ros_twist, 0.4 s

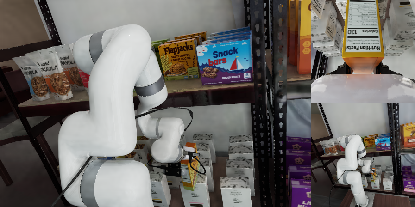R 473 -3 -330, 77 -5 -64, 7 100 1, 40. Camera -271 -237 244, 85 37 -36, 31 -92 -22

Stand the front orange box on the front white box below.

twist: {linear: {x: 0.001, y: 0.000, z: 0.000}, angular: {x: 0.00, y: 0.00, z: 0.00}}
gripper: {position: 0.032}
